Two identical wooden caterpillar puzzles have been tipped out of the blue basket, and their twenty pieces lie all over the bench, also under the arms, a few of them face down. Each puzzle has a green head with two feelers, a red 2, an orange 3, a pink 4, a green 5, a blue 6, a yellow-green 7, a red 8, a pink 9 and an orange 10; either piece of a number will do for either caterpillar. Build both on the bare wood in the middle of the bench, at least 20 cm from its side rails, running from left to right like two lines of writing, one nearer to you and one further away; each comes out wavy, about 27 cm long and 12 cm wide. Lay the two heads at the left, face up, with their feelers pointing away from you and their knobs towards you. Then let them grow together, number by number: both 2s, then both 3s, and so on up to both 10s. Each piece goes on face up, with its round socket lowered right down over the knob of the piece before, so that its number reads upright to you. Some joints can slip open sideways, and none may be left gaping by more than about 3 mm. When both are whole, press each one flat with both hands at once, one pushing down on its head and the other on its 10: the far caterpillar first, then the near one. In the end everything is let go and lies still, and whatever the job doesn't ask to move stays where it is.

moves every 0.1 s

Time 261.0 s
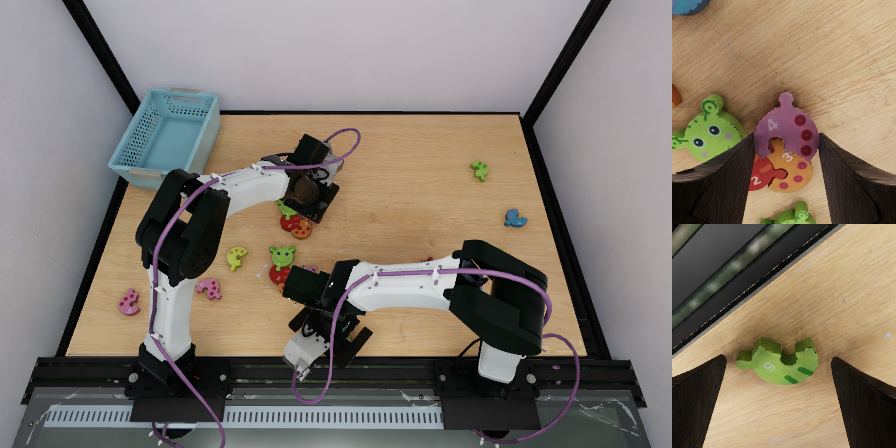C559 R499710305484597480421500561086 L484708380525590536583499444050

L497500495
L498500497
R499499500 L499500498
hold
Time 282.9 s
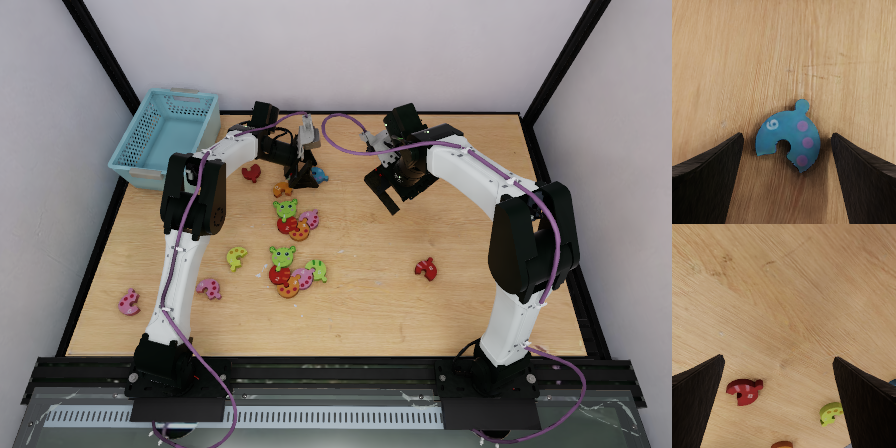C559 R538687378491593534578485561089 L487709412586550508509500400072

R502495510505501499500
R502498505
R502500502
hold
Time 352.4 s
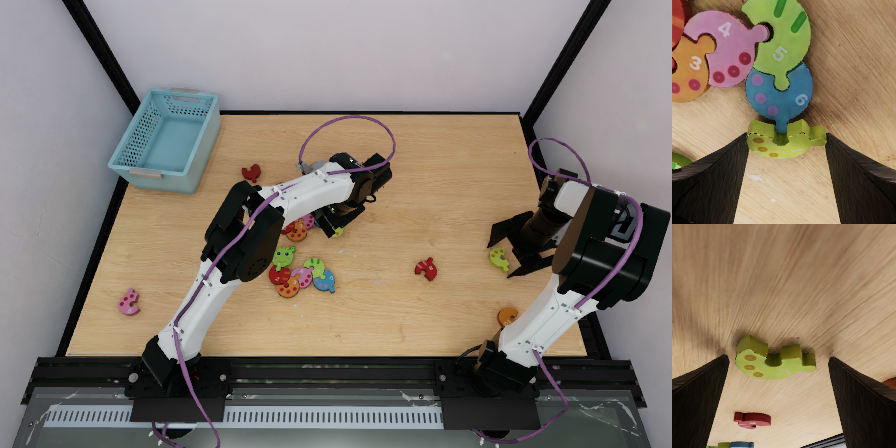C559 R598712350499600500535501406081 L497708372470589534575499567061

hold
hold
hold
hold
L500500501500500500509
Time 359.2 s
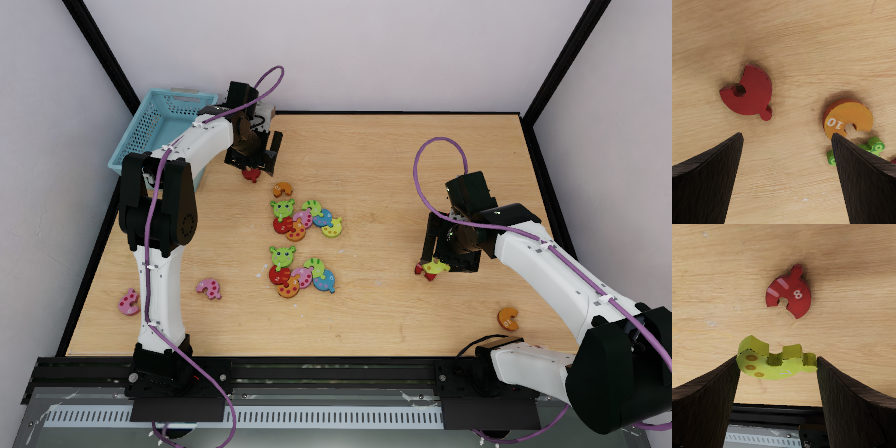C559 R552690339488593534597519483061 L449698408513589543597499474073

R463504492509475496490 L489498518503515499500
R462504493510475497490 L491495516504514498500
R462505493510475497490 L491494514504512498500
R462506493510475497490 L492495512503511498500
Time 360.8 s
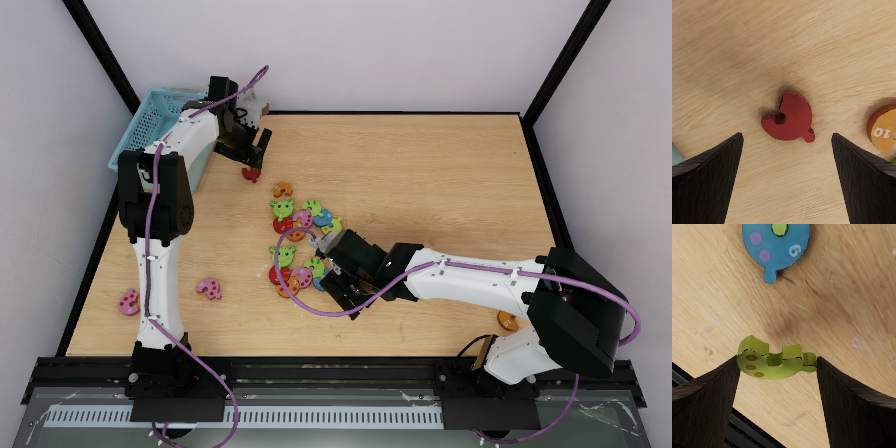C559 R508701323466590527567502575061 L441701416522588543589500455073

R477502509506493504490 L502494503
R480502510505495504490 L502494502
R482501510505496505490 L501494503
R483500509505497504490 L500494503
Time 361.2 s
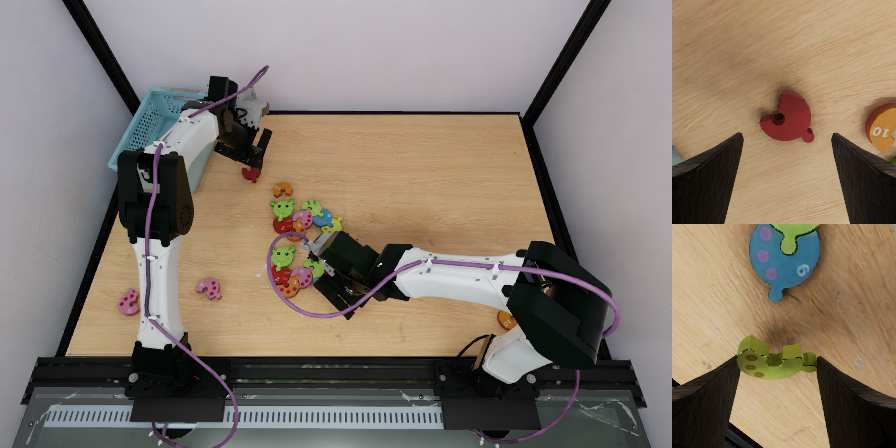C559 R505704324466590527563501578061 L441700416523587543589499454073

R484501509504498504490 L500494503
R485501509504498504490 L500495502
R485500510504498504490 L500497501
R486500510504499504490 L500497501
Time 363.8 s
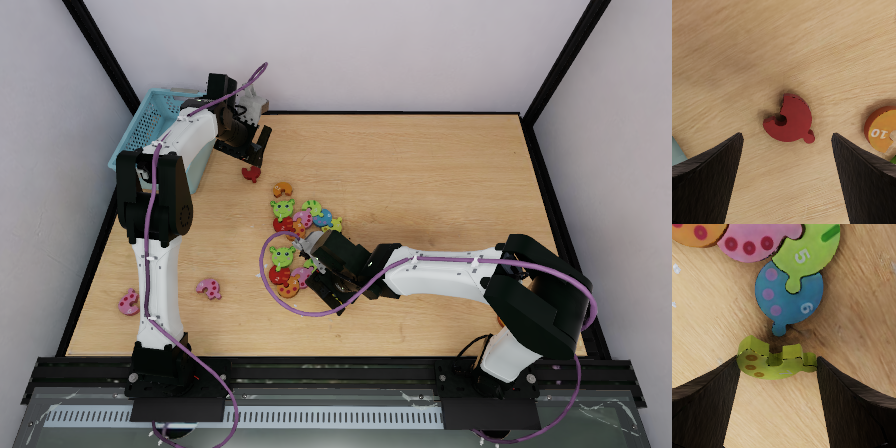C559 R499706327462588529561500579061 L441699417523586545589500454073

R499507501 L497524502
R498508501 L498529498
R498505501 L498524497
R498503502 L498521498
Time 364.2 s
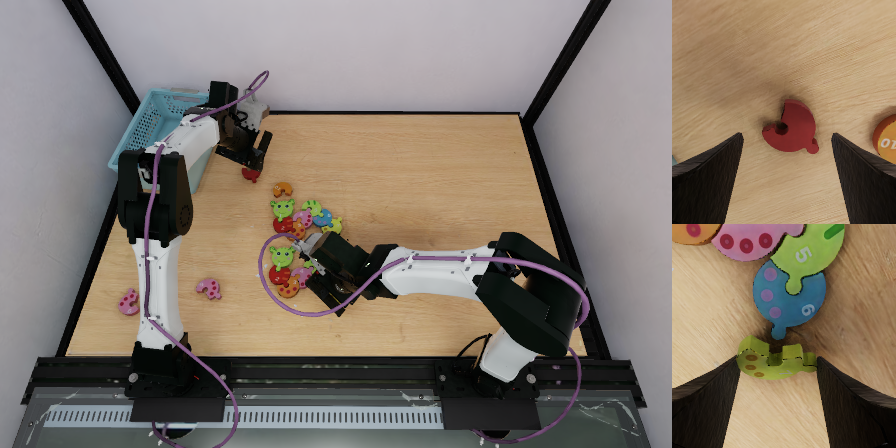C559 R499708327463589528561500579061 L441703417523586546589501454073

R499503501 L498520498498499500500
R499503501 L499519497
R499504501 L498521496496499500500
R500504501 L498524494496499500500
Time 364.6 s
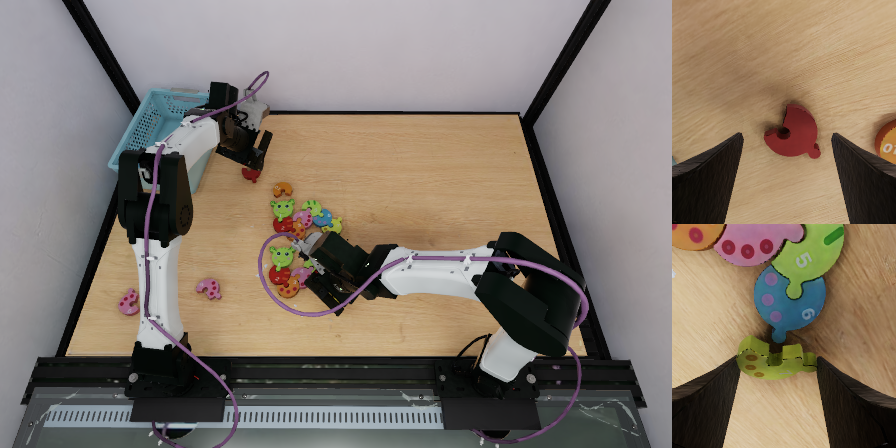C559 R499708328463588529561500579061 L441703418523585548589502454073

R499504502 L498526493495499500500
R498504503 L498527492495499500500
R498504504 L498525492495499501500
R497504504 L498525492495499500500
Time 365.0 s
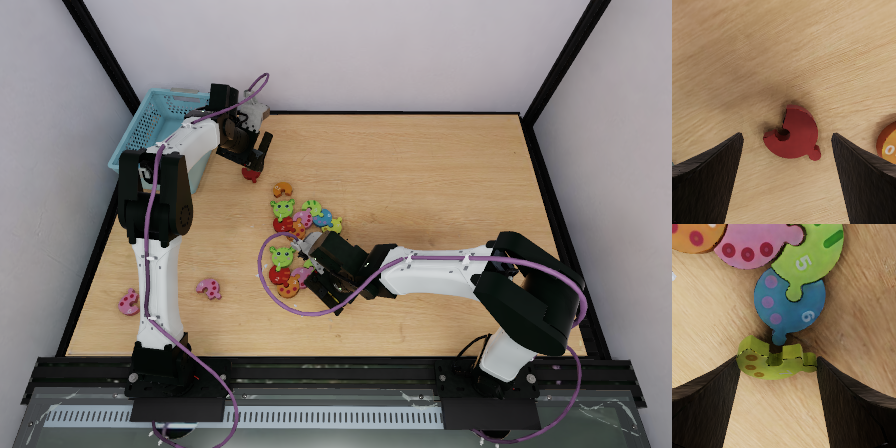C559 R499708328462588529561500579061 L441704418523585548589502454073

R497504504 L498523493494499500500
R498503504 L498523493495499500500
R498503503 L498522493495499500500
R498502503 L498522493495499500500
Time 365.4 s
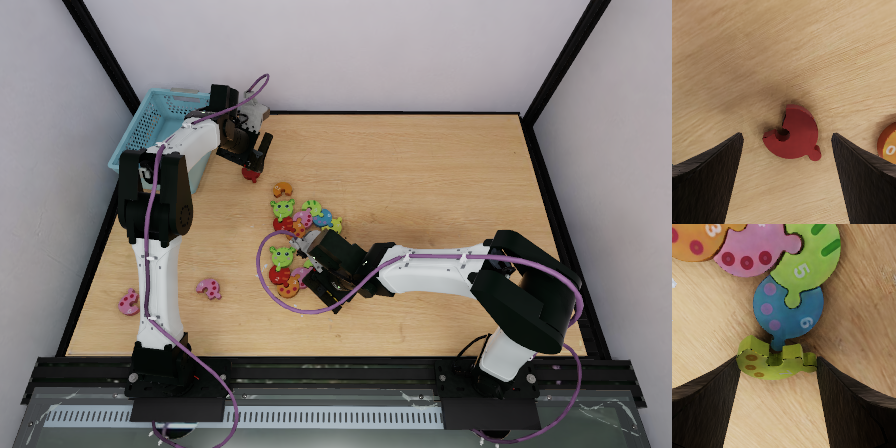C559 R498708329462588529562500579060 L441705418523585548589502454073

R499502502 L498521493495499500500
R500502502 L499519494495499500500
R500503501 L499513495496499500500
R500502501 L499505498
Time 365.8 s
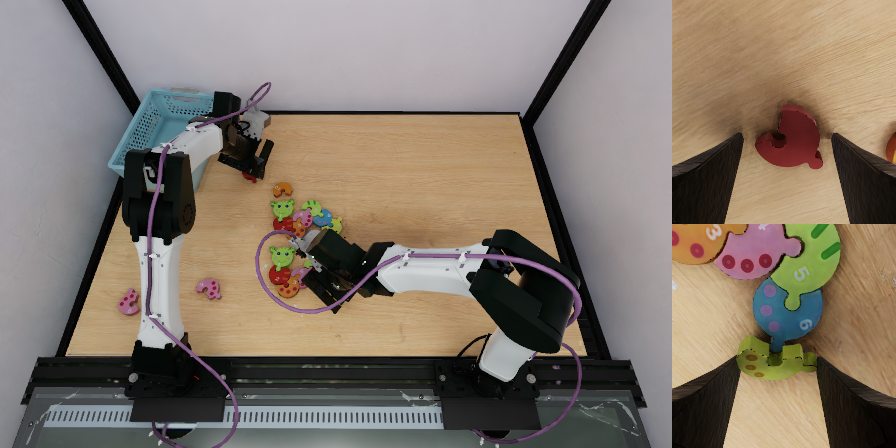C559 R497708329462588529562500579060 L441710416523587544589500454073

R500503501
R501502501 L499497500
R501502500 L499497500
R501502499 L499497500
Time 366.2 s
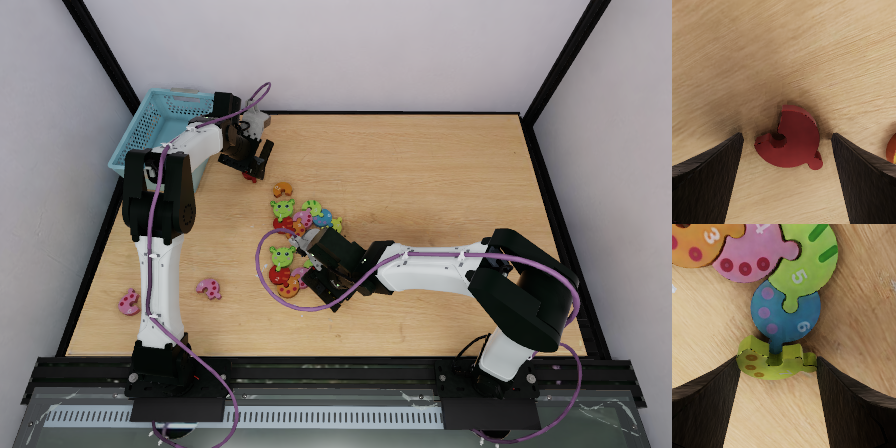C559 R497708330462588529562501579060 L441711416523587544589500455073

R501502499 L499497500
R501502499 L500497500
R501502499 L500497500
R501502499 L501497500
R501502499 L500497500
R501502499 L500497500
R501501501499503500490 L500497500
R501500502499506501490 L500497500
R501501502499505501509 L500497501
R502501502499505501500 L500497501
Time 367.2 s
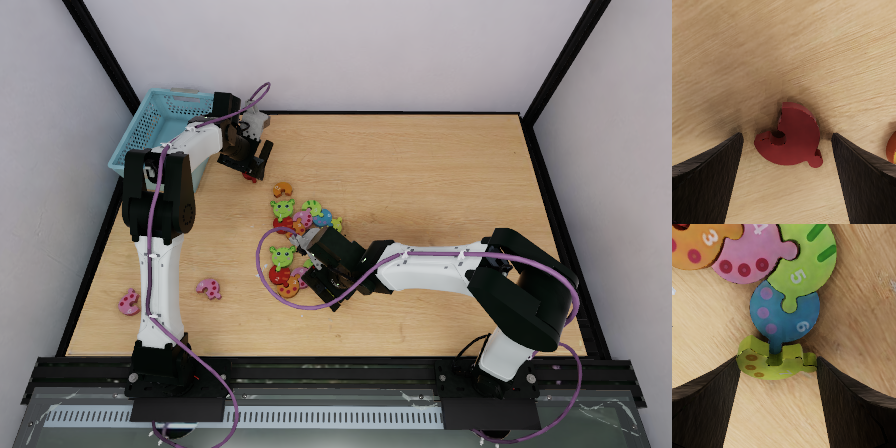C559 R497708330462588529563502578061 L441711415522587543589499455073

R501502501500503501500 L500497502
R501503501500502500500 L501497503
R500503500500500500500 L501497503
R500503499501499499500 L500497503
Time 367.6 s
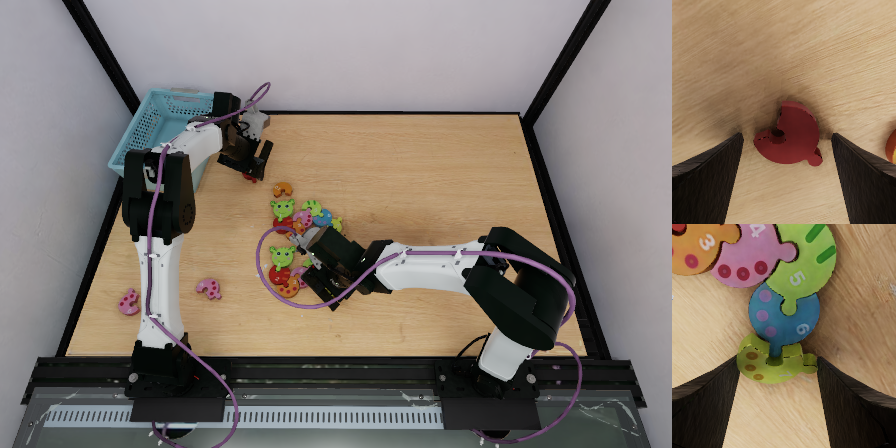C559 R497709330462588529563502578061 L441711415522588543589499455073

R500503498 L501498503
R501502498501498499500 L501498502
R501500498 L500498502
R501499498 L500498502
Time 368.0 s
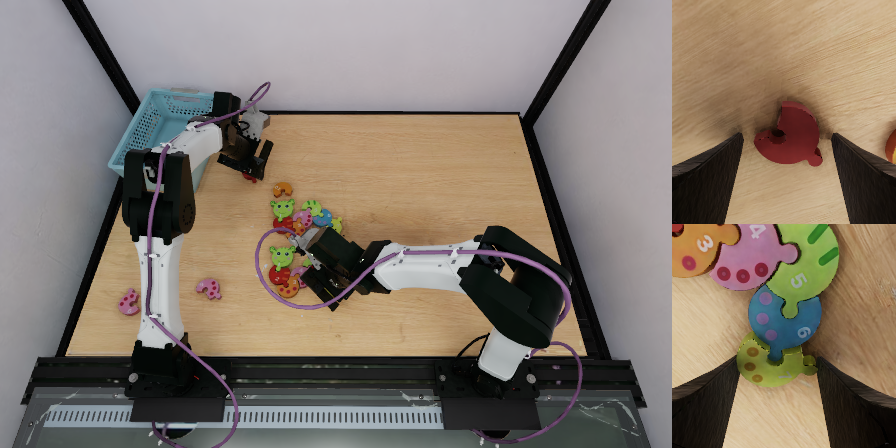C559 R496710331462588529562501578061 L441711415522588543589499455073

R501499498 L500498502
R501498498 L501498502
R501498498 L500499502
R501498498 L500498502
R501499499 L500498502
R502499499 L500499502
R502499500 L500499502
R502499500 L501499502
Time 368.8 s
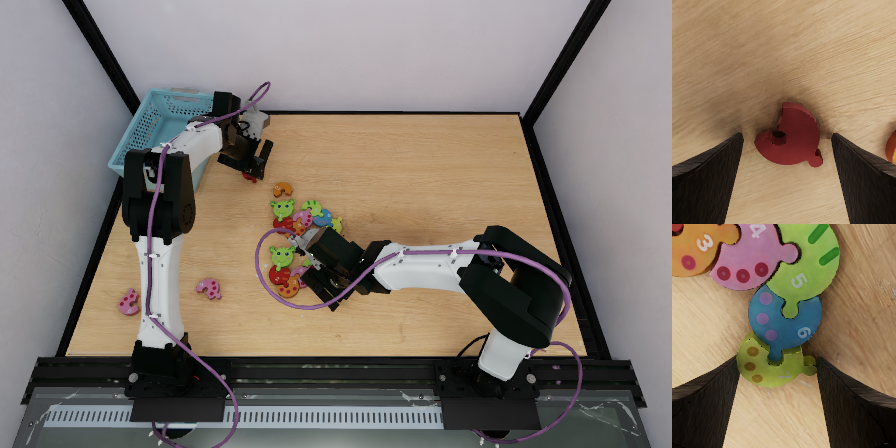C559 R496710331462588529562501578061 L441710416522587543589499455073

R502499500
R502499499
R502499499
R502499500
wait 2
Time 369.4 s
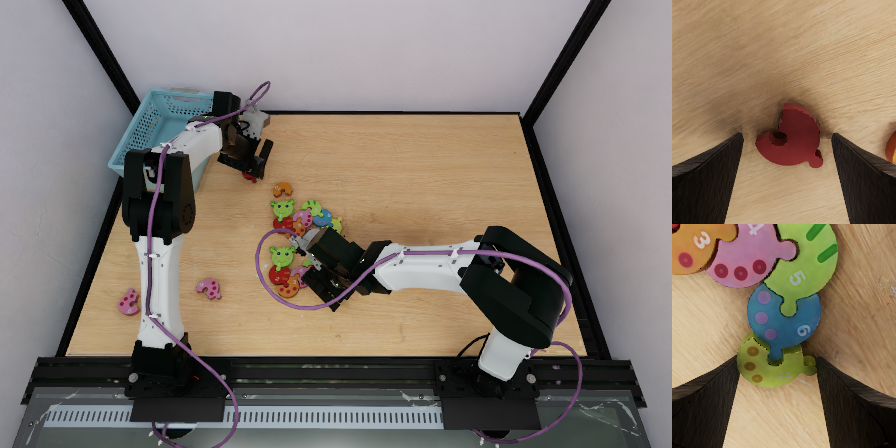C559 R497710331462588530562500578061 L441710416522587544589499455073

hold
hold
hold
R498498500
R498498500
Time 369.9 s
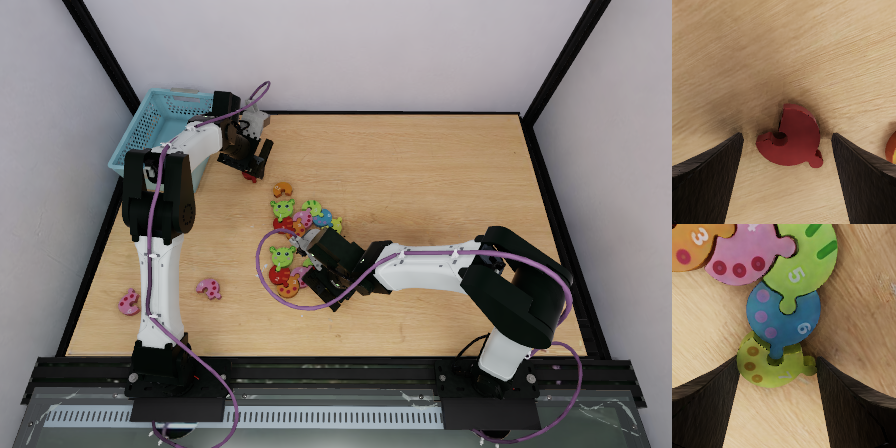C559 R497710331463588529562500578061 L441710416522587544589500455073

R498497500500500501526
R497495501500500502526
R497494501500500502520
R497492501
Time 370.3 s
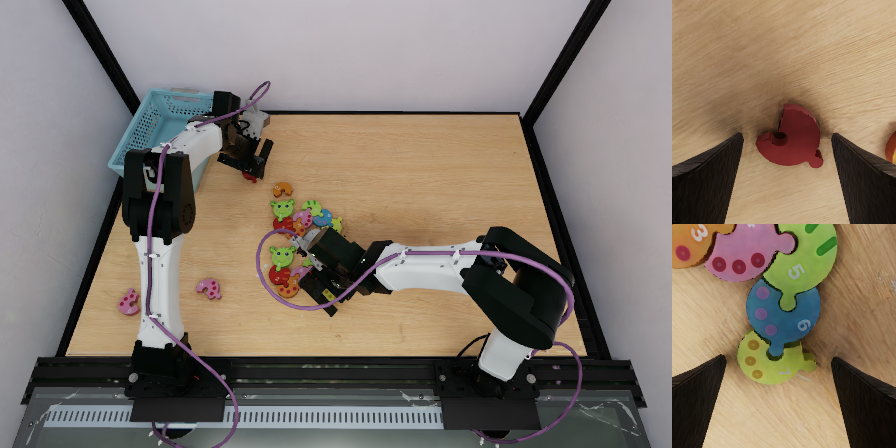C559 R498710330463588529562500578086 L441710416522587544589500455073

R497480499502500505500
R497468498504500507500
R495457499506500510500
R493452500507501511500
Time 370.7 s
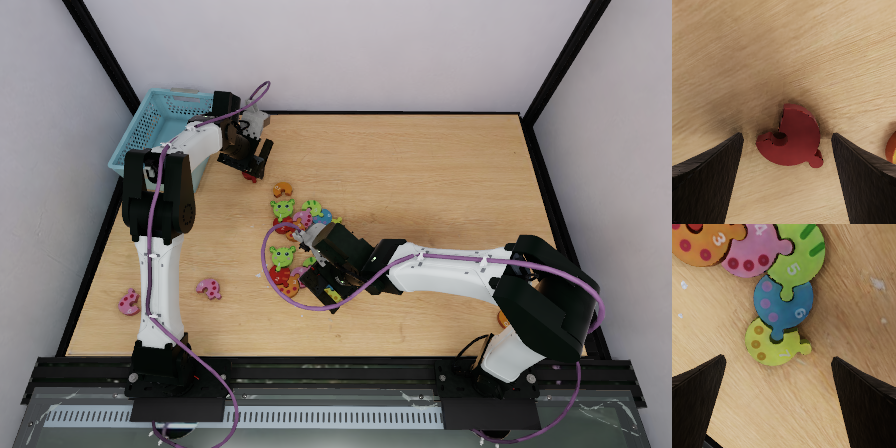C559 R498700330457584533562501578087 L441710416522587544589500455073

R500467501505505508500
R508484502503509503500
R518494505501515501495
R526497507501521500495
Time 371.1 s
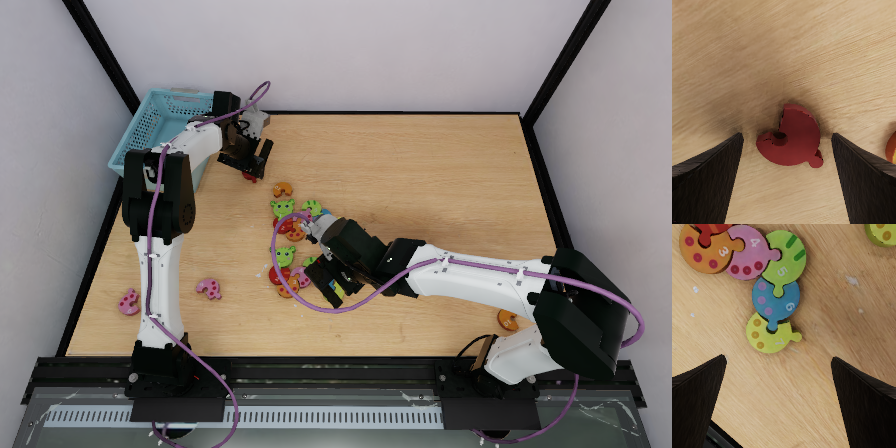C559 R501694331457581539567500574084 L441710416522587544589500455073

R532492510502525501493
R533486512503528503500
R535486515504531504494
R536490515504532503500
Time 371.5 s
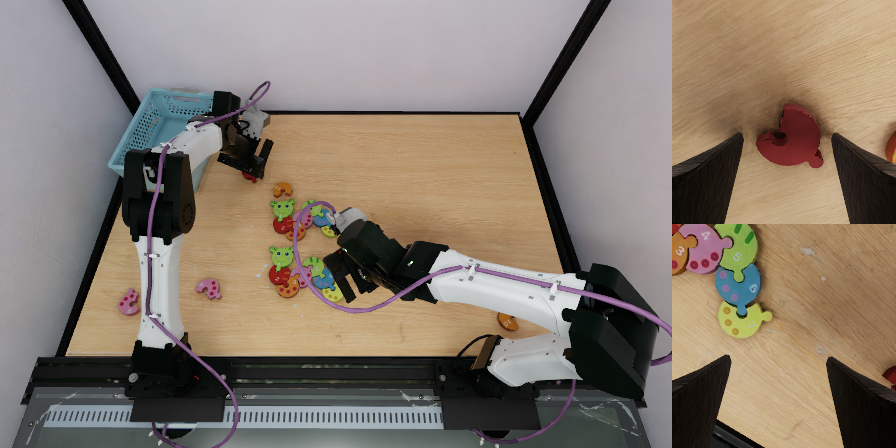C559 R509690332464579549580500559078 L441710416522587544589500455073

R537495514504531502500
R538498514503531501500
R538500514503531501500
R538501514504532502500
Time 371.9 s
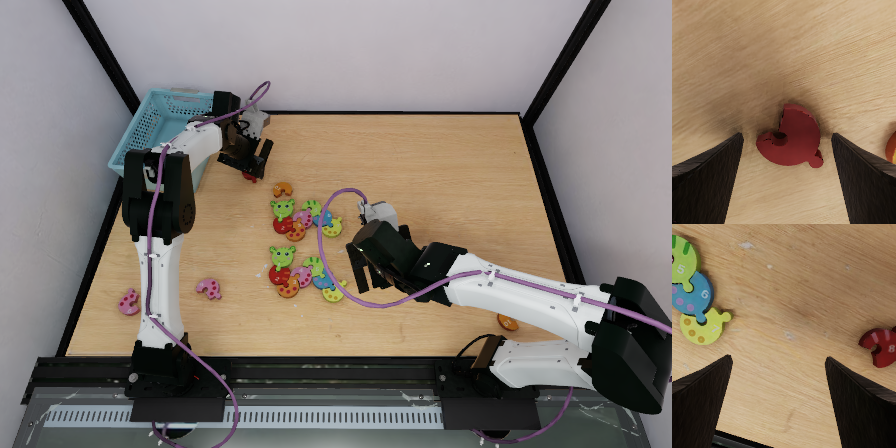C559 R521689335480577560595499532076 L441710416522587544589500455073

R538504513504532501500
R539506513504532501500
R539507514504531501500
R539508514505531501500
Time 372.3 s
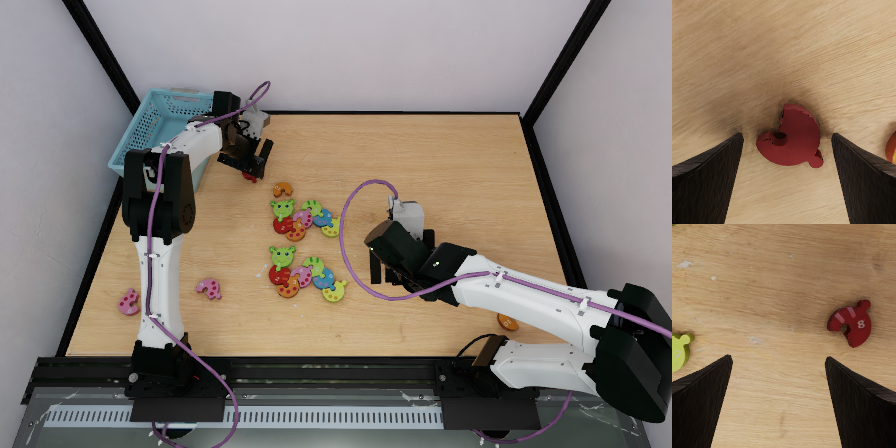C559 R532691338497576565600499505076 L441710416522587544589500455073

R537509513505530501500
R535509513505529500500
R532511512505526500500
R529512511504523499500
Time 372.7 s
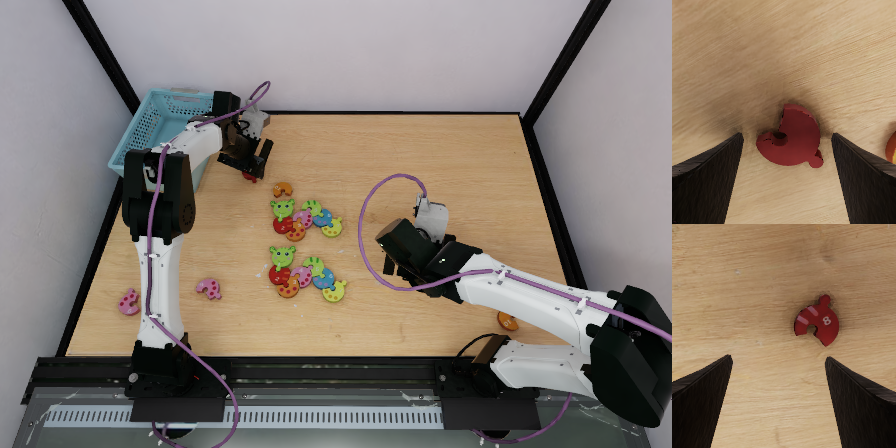C559 R540693340511574566599500483076 L441710416522587544589500455073

R521512508502516498500
R516510508502514499500
R514508509503513499500
R512507508503511499500
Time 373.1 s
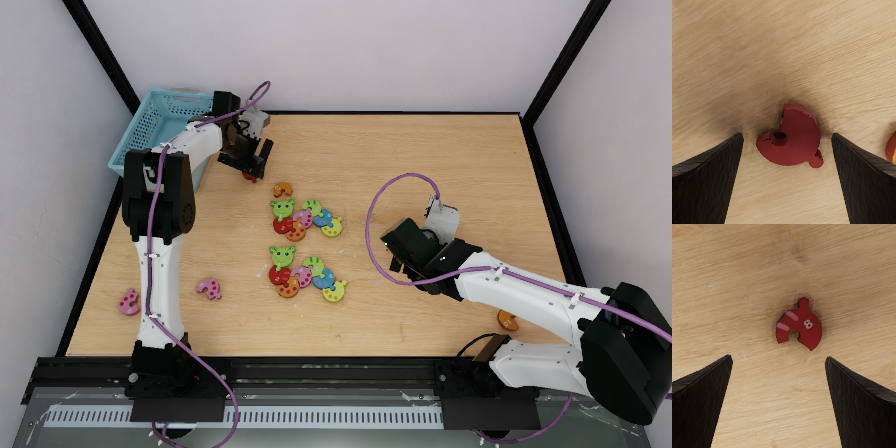C559 R546695341521574564595500469076 L441710416522587544589500455073

R512506508503511499500
R511505508503510499500
R511505508503509499500
R511506507503509499500
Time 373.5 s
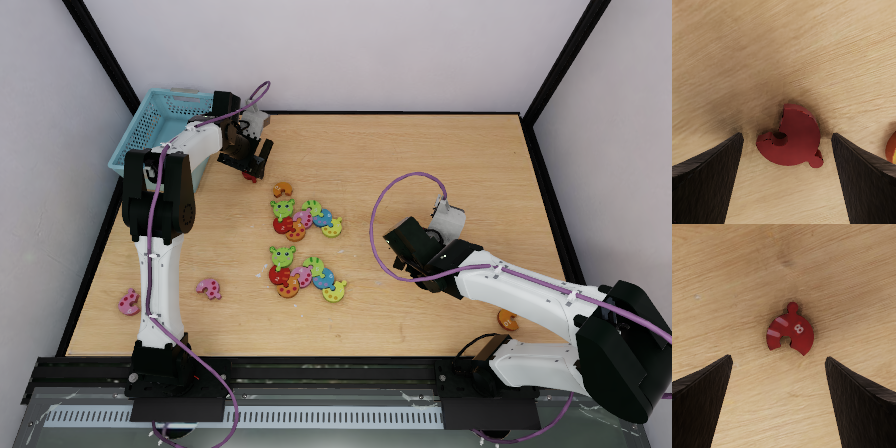C559 R548696342524573564593501464076 L441710416522587544589500455073

R511506507503509499500
R509505507503508499500
R508504507503507498500
R508505506502507498500
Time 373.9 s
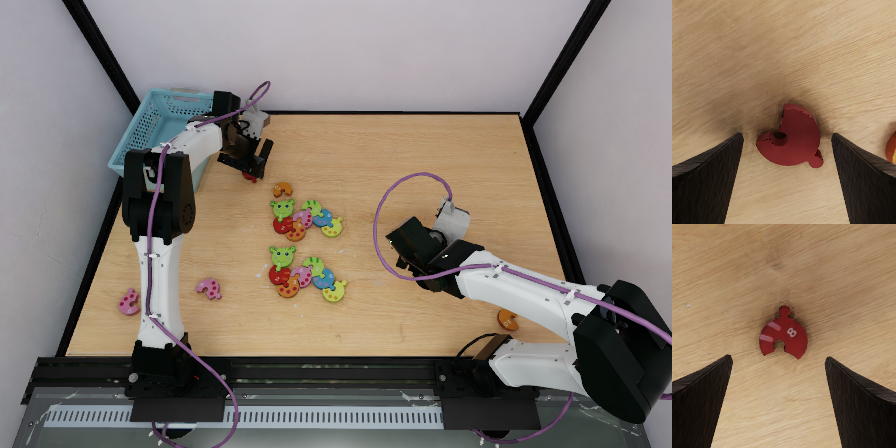C559 R550697342527573563591501459076 L441710416522587544589500455073

R507504506502506498500
R506504505502505498500
R505503505502504498500
R505503505502504498500
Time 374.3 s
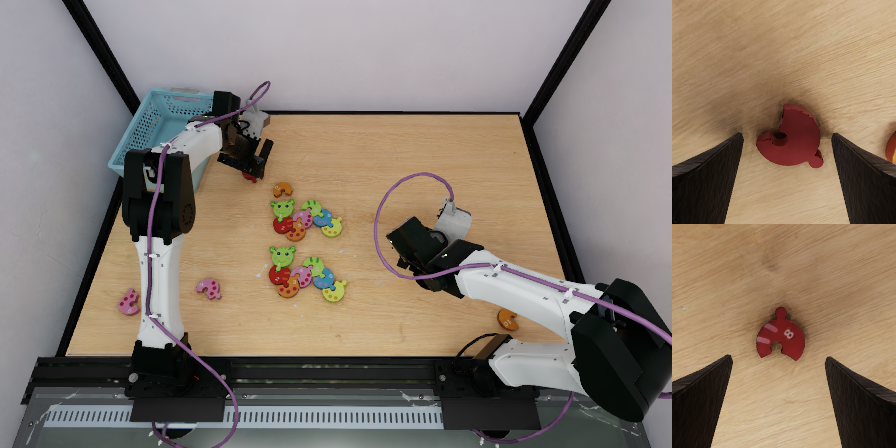C559 R551698342528573562591501458076 L441710416522587544589500455073

R504502505502504498500
R504502505502504498500
R503502505502503498500
R502500504
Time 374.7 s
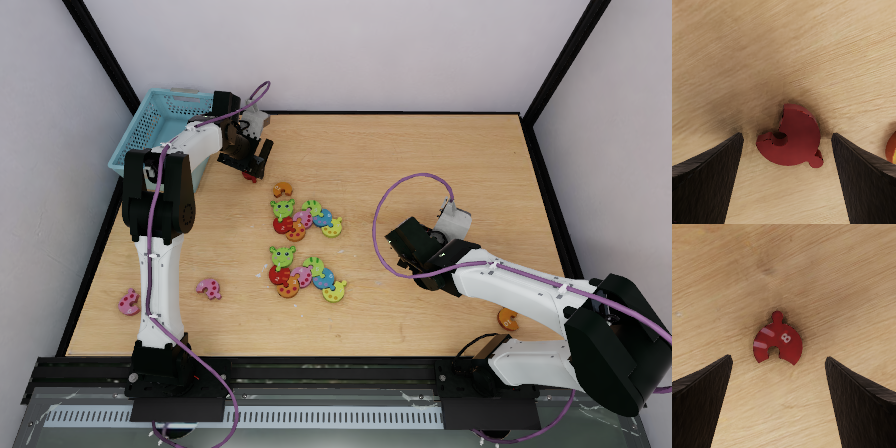C559 R552698343531572562590500455076 L441710416522587544589500455073

R501499503
R500499502
hold
hold
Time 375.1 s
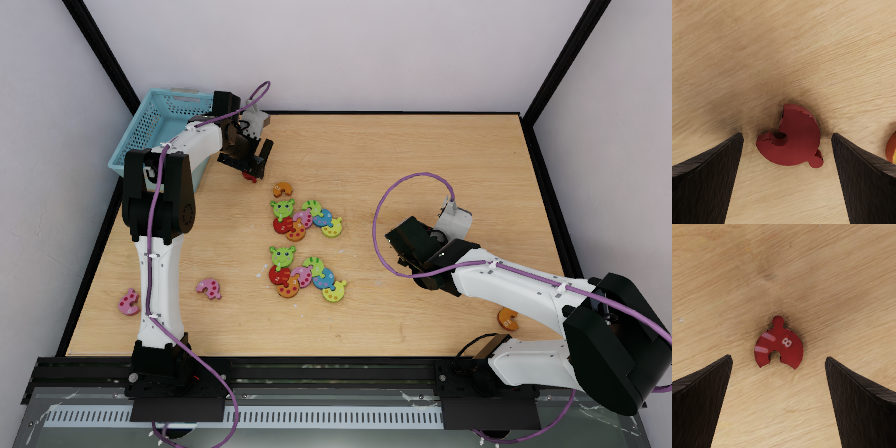C559 R552698344532571563589501455076 L441710416522587544589500455073

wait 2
R498507502500500501500
R496514504501500502500
R497519504
R498520502
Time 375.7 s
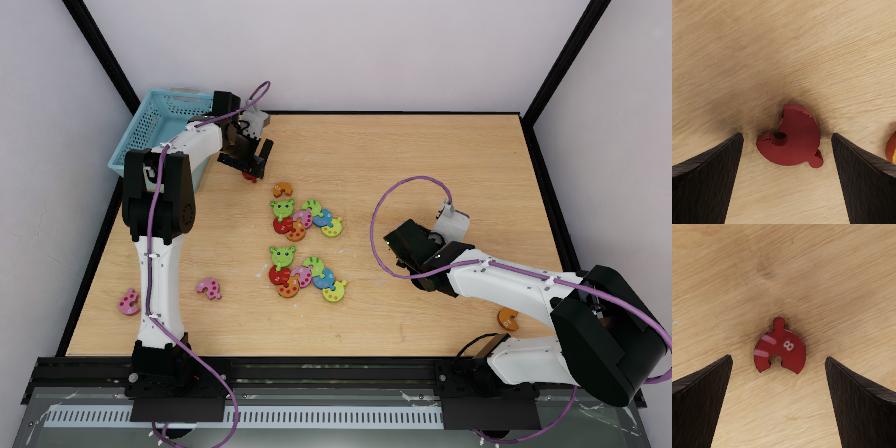C559 R552702344532571563589500454076 L441710416522587544589500455073

R498513502
R497510502
R497509502
R498509500
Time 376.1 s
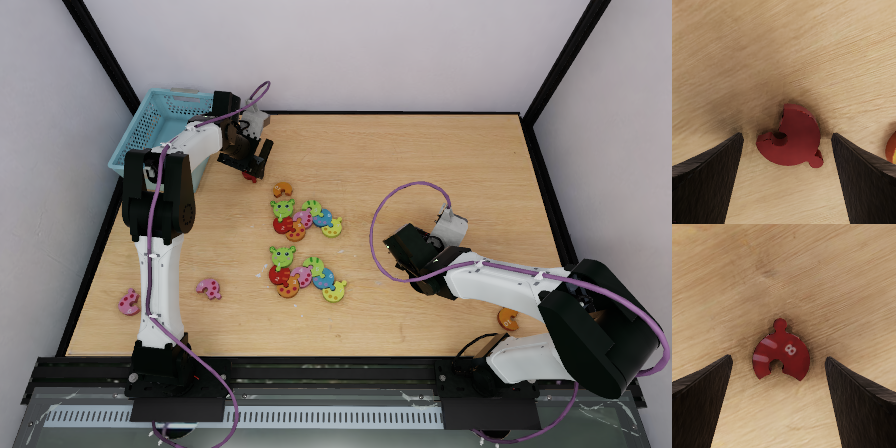C559 R552705345532570564589502454076 L441710416522587544589500455073

R499510499
R499509499499500500500
R499508499
R500507498
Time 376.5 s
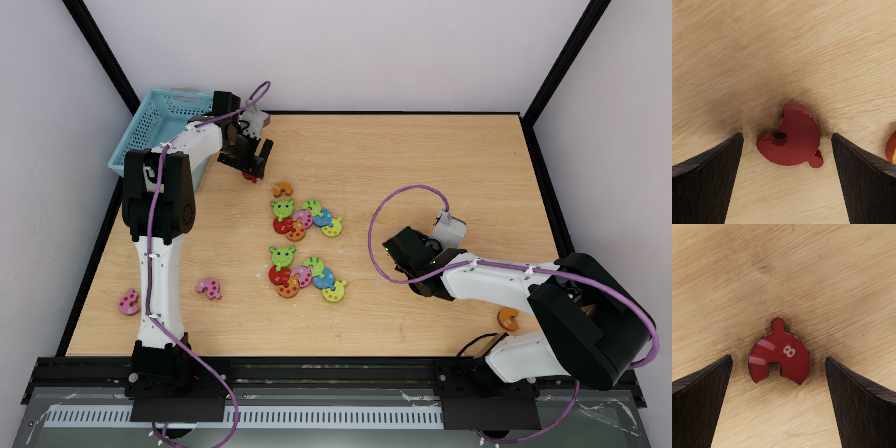C559 R552708344532571563589501454076 L441710416522587544589500455073

R500506498
R500504498
R500503498
R499502499
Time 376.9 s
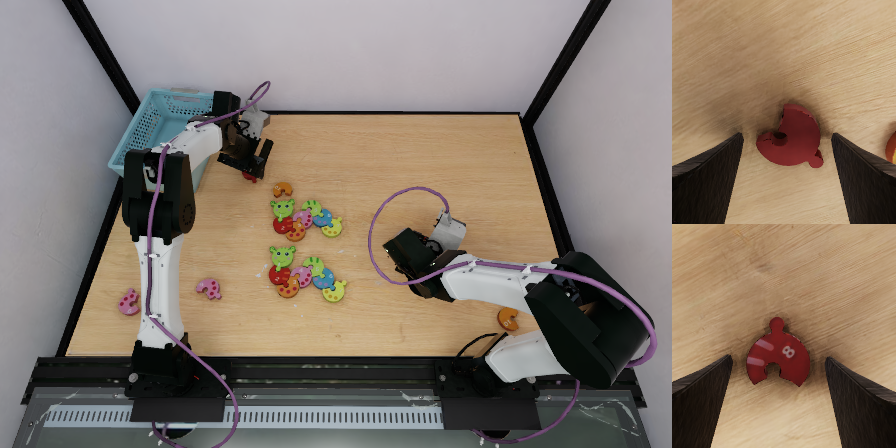C559 R553709344532571563589501454076 L441710416522587544589500455073

R499502499
R500502498
R500502498
R500501498
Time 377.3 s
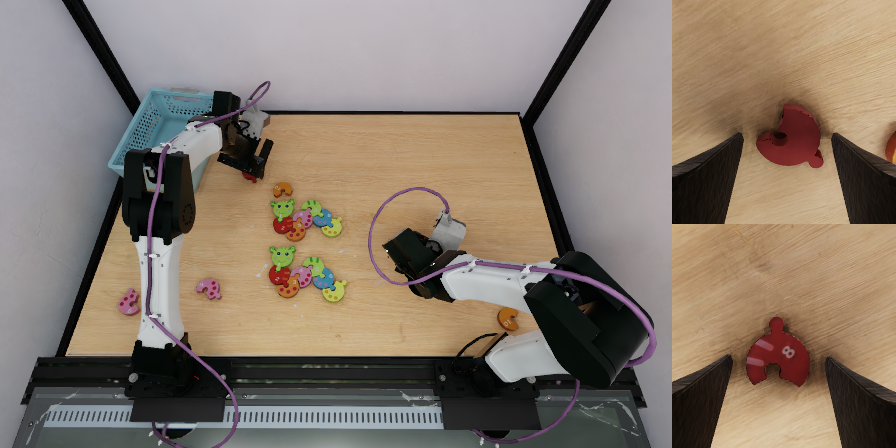C559 R553709344532571563589501454076 L441710416522587544589500455073

hold
hold
hold
R499500500499499500461
R499500500499499500461
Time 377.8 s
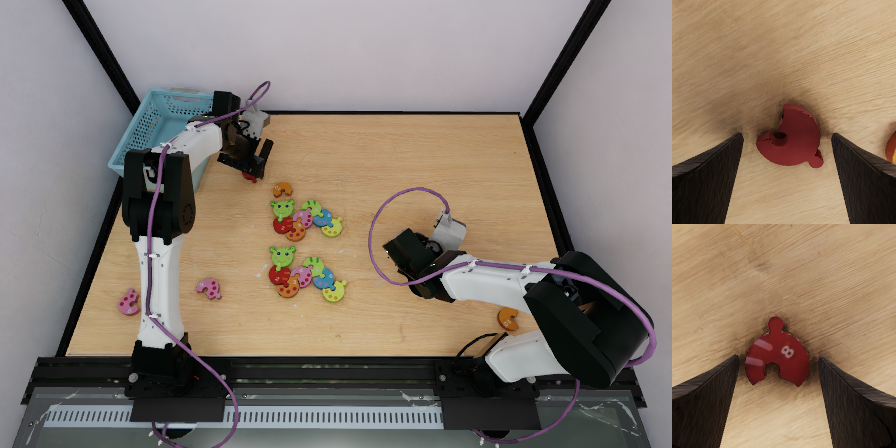C559 R553709344532571563589501454057 L441710416522587544589500455073

R499500500499499500473
R499500500499499500489
R499500500499499500489
R499500500499499500489
hold
R499500499
R499494499
R500489499500500501490
R496473503505500505490
